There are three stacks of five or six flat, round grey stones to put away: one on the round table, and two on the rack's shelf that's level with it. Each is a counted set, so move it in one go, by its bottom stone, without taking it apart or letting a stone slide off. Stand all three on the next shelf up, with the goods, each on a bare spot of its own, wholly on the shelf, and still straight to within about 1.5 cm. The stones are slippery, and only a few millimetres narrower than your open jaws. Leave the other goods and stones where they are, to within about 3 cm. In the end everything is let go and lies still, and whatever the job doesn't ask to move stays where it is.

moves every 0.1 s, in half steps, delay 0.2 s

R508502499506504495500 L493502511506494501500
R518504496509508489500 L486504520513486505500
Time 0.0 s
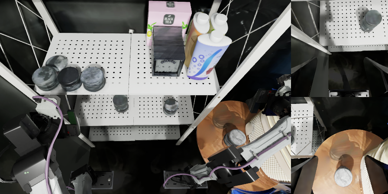C562 R624657331499554584600500501087 L431656309500552585600501499087

R514524478513514489500 L495526531521484504500
R510526461518520482500 L508538539529482505500
R508504463518520482500 L504526536526484503500
R511498467518518480500 L502516536530482503500
R513506469518516480500 L498512540532482501500
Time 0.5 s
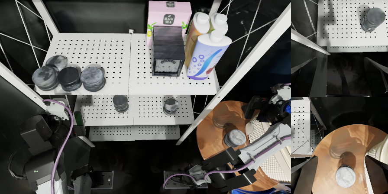C562 R623669326504553584600502494087 L435668312500551586600501500087

R506534457515518486500 L514536539530488499500
R503540453515518488500 L520536538530490499500
R506534457515516488500 L520526540532490499500
R504532457515516488500 L521520544532490497500
R505512473515510488500 L510500537530488497500
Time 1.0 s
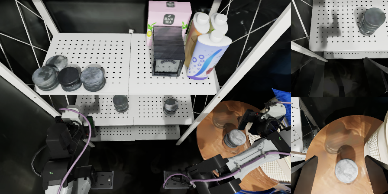C562 R623681317516550585598499482087 L440681316499543590600502500087

R501514474515508488500 L514502539530490495500
R501518474517508486500 L522506542529492493500
R496534464515510488500 L537524544525496493500
R498520476513508489500 L526510538523496492500
R502516478515506486500 L527506543521494492500
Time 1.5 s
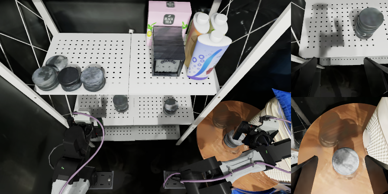C562 R623693309525548584596499472087 L447692321501538593600501498087

R504520476514508484500 L529510549521494492500
R500534466515512486500 L542526554519498492500
R500518478513508487500 L533514543517498492500
R502518482514508484500 L529502543521496490500
R504522479514508482500 L531496547523494490500
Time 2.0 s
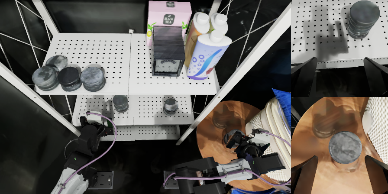C562 R621706301533546583593500463087 L454704327504539592600502495087

R499540472515510486500 L537510550521496490500
R502518482513506487500 L526502540517494490500
R503520488510506485500 L526500538519494490500
R499532488511506487500 L531494543521494488500
R490552483511510493500 L535512545517496490500
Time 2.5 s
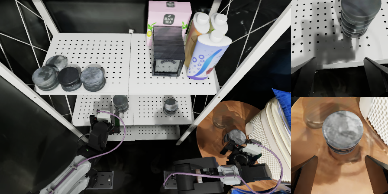C562 R620715296541541581590498456087 L459712332504539592600502495087

R488548485510508497500 L534526541513494493500
R495530490509506493500 L532518539517494490500
R500514496509504491500 L533502543521494490500
R498508498507502493500 L526492540521494488500
R500496502507500493500 L522486534519494488500
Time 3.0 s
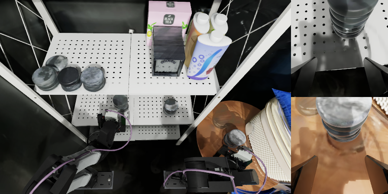C562 R616729292546541579586502449087 L465724337504542591600504493087

R504488502507498491500 L521484530517494490500
R504488504507498493500 L519484528515496490500
R500490504506498495500 L517486526513496493500
R499490506506498497500 L517482528513496493500
R496490504506498497500 L517482528513496493500
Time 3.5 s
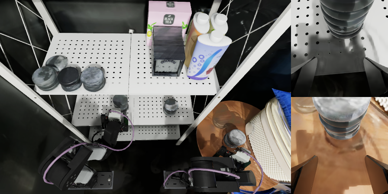C562 R616729292548540578585500448087 L467729338504541591600504494087

R496492504506498499500 L519482528511496493500
R498492504 L517484526511496493500
R500494502 L514480523511496493500
L512478521511496493500
L510476521511496493500
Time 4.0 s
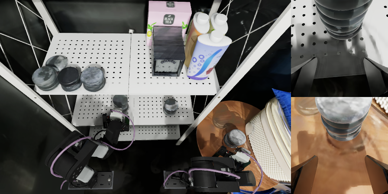C562 R616728292547538580586502449087 L469731339504542591600505493087

L510476519511496493500
L510476519511496493500
L510476519511496493500
L508480517509496493500
L505486512506496495500
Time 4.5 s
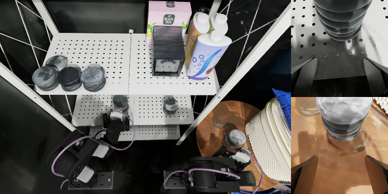C562 R616728292547537580586502449087 L469730341504540592600503494087

L502494504
hold
hold
hold
hold
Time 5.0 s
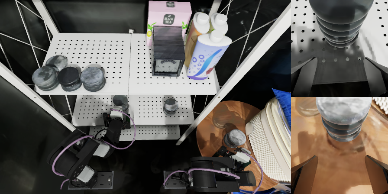C562 R616728292547537580586502449087 L470728342503537593600501496087

R524500514501502490500 L504506516504502500500
R547500525502502482500 L510508535510504497500
R550514537505504485500 L511516545510504497500
R551518543503506490500 L509514549512506497500
R553508543503508490500 L506504554510506499500
R554498541503508490500 L504500554508506501500
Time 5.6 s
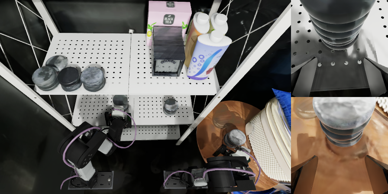C562 R618733297545536582587503450087 L471733346503536593600500496087

R547498527501510494500 L504500538504508504500
R541500524500510496500 L503502530502508504500
R536502522500510498500 L500506524498508504500
R533504523498508498500 L501506526498506504500
R530506519498508498500 L498508522498506504500
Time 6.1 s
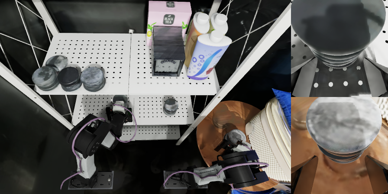C562 R623732304547533582587502450087 L472732355503531595600499497087

R528506517498506498500 L498514516495506507500
R528506517498506498500 L497514514495508507500
R526506517 L500512516495508507500
R524504518 L499514514495508507500
R520506514 L499518508493508507500
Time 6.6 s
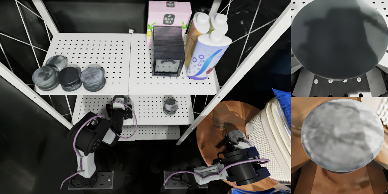C562 R626732307547533582586502449087 L472731359502529596600498498087

R517506510 L498518502493508507500
R517506508 L500520498493508507500
R515506507 L500520496491508507500
R515506507 L500520496493508507500
R515506507 L500518496493508507500
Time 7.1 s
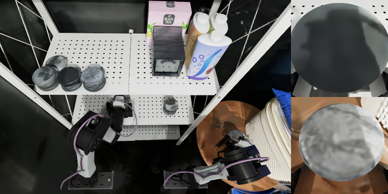C562 R626733308548533581586502449087 L472731361502529596600498498087

R513504505 L500518496493506507500
R508504501 L500514496494504505500
R504502500 L498510496494502503500
L498508496
L498504498
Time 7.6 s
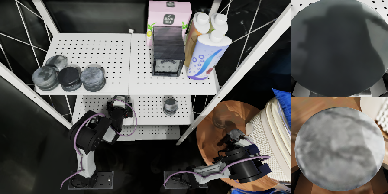C562 R628733309549532581586501448087 L472732361504531595600501495087

hold
hold
R498502498500500502481 L498502498500500500481
R498502498500500502481 L498502498500498500481
R500502498500500502485 L502502496500500500486
